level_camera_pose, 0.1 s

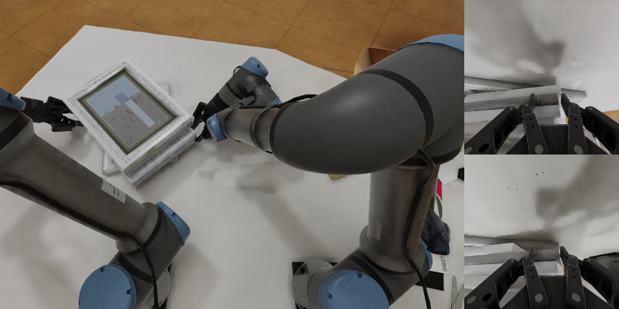R -133 697 400, -66 67 -33, 45 0 -89, 50. L -556 691 464, 59 75 29, -44 0 90, 51. Camera 754, 0 91 42, 100 0 0
R467674350434567467545500411050 L361673366559575529456500590051

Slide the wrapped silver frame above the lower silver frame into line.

R466674350434567467544500410050 L361673367560575529456500590050
